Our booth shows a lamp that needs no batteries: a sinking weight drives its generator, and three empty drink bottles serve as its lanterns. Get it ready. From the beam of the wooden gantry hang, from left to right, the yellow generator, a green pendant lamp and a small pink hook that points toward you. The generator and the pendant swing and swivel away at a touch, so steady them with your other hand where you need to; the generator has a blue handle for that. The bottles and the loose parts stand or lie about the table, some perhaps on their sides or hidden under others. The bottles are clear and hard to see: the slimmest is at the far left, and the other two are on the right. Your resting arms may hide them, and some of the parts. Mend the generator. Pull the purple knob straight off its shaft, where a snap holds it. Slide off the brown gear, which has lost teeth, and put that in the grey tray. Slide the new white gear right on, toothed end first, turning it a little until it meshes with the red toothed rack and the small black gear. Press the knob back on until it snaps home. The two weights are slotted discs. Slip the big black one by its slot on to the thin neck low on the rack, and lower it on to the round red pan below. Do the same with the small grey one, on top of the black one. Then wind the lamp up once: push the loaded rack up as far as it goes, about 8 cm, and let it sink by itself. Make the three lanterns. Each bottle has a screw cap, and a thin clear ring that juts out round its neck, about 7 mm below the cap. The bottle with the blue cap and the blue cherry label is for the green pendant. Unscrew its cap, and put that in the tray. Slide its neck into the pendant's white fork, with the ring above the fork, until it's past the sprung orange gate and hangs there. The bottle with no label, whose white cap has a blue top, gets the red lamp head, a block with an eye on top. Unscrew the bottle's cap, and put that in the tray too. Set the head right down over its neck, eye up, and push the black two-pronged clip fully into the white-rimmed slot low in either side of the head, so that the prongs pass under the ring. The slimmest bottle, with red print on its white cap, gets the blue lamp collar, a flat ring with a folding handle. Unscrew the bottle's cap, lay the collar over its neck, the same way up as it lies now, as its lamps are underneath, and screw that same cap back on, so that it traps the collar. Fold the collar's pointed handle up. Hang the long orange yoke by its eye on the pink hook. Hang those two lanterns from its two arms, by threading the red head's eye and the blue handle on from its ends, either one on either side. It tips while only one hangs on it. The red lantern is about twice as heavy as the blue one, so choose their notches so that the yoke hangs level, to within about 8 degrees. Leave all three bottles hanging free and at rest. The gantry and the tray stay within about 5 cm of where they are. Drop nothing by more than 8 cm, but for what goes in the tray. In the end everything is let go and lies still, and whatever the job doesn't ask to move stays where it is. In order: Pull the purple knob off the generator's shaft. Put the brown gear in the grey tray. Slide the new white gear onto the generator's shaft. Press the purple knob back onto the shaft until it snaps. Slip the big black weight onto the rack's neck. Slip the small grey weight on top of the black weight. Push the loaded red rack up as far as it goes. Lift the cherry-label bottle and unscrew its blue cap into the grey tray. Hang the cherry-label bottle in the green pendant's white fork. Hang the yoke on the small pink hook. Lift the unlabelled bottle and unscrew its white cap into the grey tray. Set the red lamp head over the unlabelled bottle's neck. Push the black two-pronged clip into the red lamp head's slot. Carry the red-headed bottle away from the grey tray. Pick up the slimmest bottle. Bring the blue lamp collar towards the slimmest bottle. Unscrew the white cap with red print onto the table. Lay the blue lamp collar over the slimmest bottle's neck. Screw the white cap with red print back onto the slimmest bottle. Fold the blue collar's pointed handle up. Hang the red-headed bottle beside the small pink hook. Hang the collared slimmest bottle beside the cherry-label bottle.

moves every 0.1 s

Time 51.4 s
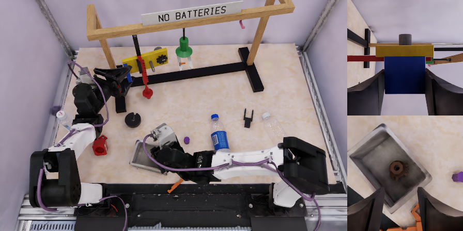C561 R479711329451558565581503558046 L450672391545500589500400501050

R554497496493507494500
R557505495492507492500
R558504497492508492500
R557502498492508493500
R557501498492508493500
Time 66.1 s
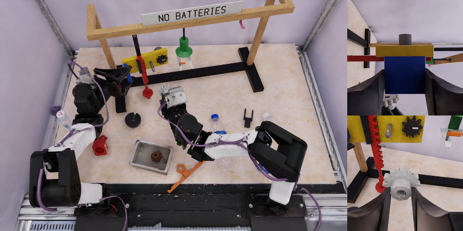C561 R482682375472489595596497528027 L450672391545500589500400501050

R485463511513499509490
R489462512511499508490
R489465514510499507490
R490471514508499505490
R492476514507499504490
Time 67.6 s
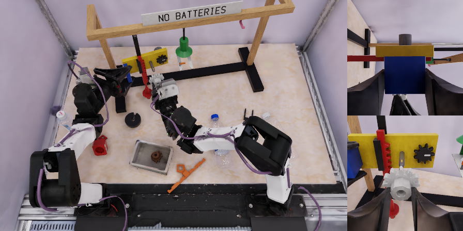C561 R475674382471477593595500530027 L450672391545500589500400501050

R500488504503500502490
R499495501
hold
hold
hold
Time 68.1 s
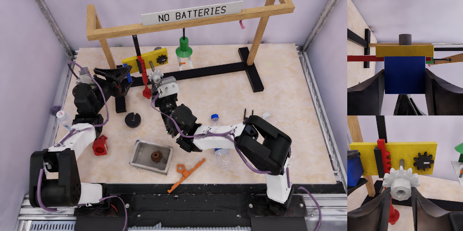C561 R475672383471475592595501530027 L450672391545500589500400501050

hold
R500501504500500500508
R498501507
R498501509
R497502510499500499500
R496503509
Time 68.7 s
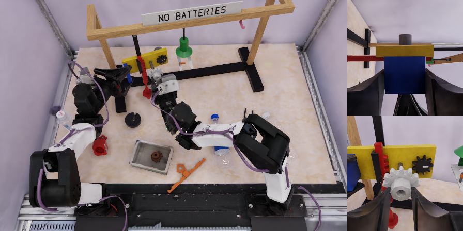C561 R475671385472474592596501529027 L450672391545500589500400501050

R495504509
R495506507498499498500
R496508505497499497500
R497508503497499498500
R497508503497499498500
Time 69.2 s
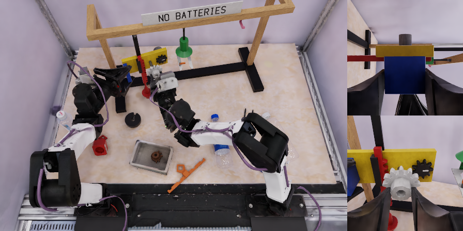C561 R474670387472474592596501529027 L450672391544500590500400500050

R498508502498499498500
R498508502498499498500
R498508502498499498500
R498507502
R499507502
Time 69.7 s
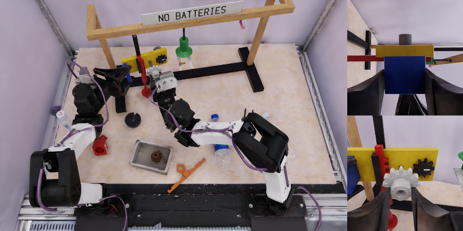C561 R473670387471475592595500530027 L449672391544500590501400499050

R500506502
R500505502
R501504502
R501504501
R500504504
R499504507
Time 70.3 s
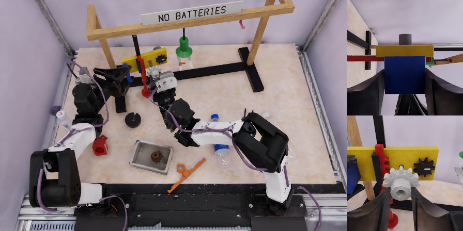C561 R473671387470475592595500531027 L449672391544500590501400499050

R499504508
R498504510
R498503510 L502501499
R498502509 L502501499
R498502510 L502501499
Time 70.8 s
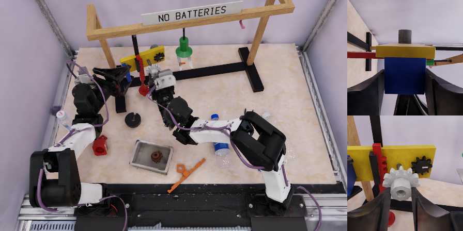C561 R472671389471476593595500530028 L449672392543500590502400499051

R500500500500500500508 L502501499
R500500500 L502501499
R501495495
R501495494 L498500502502498502490
R501495494 L498500502502498502490
R499495497501500501500 L498501502502498502490
R498494499501499501500 L498501502502498502490
R498494500 L498500501502499502490
R497494503501498501500
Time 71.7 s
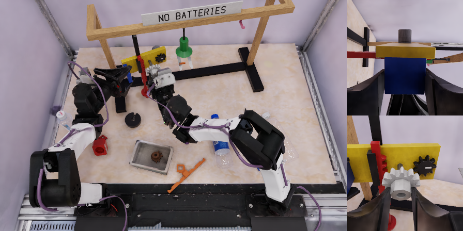C561 R472673391470477593595499530027 L450672391545500589498400501051

R496493505501497501500
R496493505501497501500
R496493506501497501500
R496492507501497502500
R496491506501497502500
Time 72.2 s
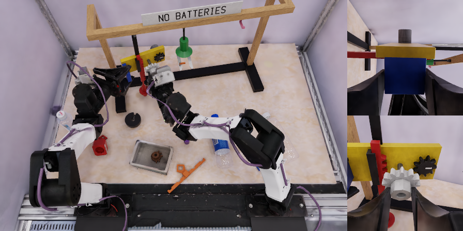C561 R471673393468478592595498533027 L449672392543499590501400499051

R496491508501497502500 L502501499
R496490509502497502500 L502501498
R497491508502497502500 L503501498498502498490
R497491508502497502500 L503501498498501498490
R497490509502497502500 L503501498497502498490
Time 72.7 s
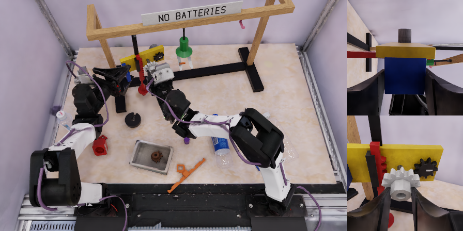C561 R470673395466479592594498534027 L449672392543499590502400498051

R500500500500500500500 L503502498497502498490
R500500500 L503502498497502498490
R501500499 L503502498497502498490
R502499498 L503502498497502498490
R503499497 L503502498497502498490
R503499496 L503502498497502498490
R504499496 L503502498497502498490
R504499495 L503501498497501498490
R505499494 L503501498497501498490
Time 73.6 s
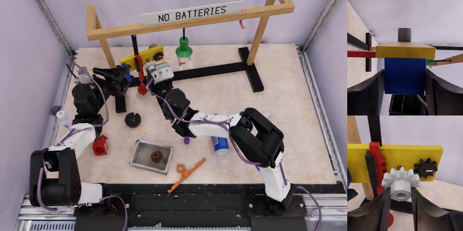C561 R470673395465480592594498535027 L449672392543499590502400498051

R505499493 L502501499498501498490
R506499493 L502501499
R506499493 L502501500
R506499493
R505499492
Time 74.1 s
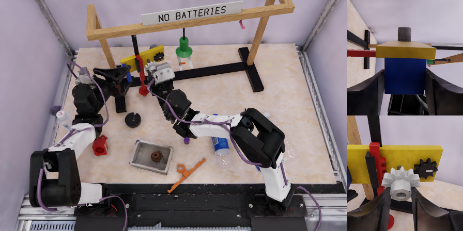C561 R470673394465479591594498535027 L449672391544500590500400500051

R505499493
R504499493
R504499494
R504499494
R502499496500499499500
R501499499
R501498500
R500498502500498498500
R498498505500498498500
R498498505500497498500
R497497507499497498500
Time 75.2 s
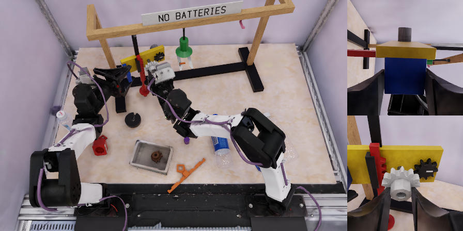C561 R471673395465479591594498535027 L450672391544500590499400500051

R496497509500497498500
R497497508500497499500
R496497509500497499500
R496497510500497500500
R496497508
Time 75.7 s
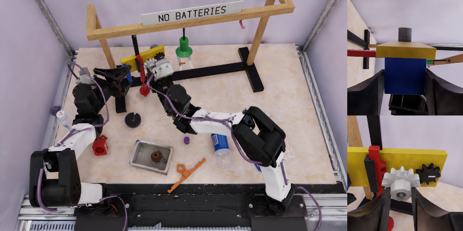C561 R470673398462481590592496538027 L450672391544500590498400501051

R496497508
R495498506500498500500 L497500501502499503490
R495498504 L495499502503498504490
R495498504501498500500 L495499502503498504490
R495497506501497500500 L496499501503499503490
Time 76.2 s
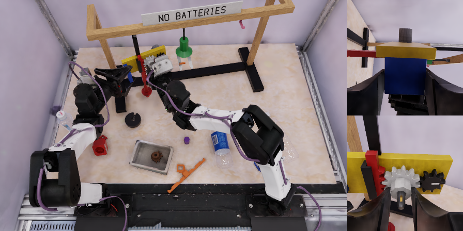C561 R469673400460482590592495540027 L450672391545500590498400502051

R495497505 L497499501502499503490
R497497504 L498500500
R499496502
R500496502
R500496502
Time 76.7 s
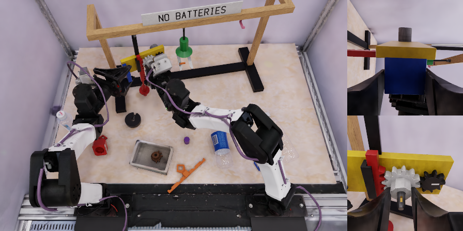C561 R468673401458482589591495542027 L449672391544500590500400500051

R500496502
R500496501
R501496501
R501496501
R501496501
R501496501
R501496501501501500516
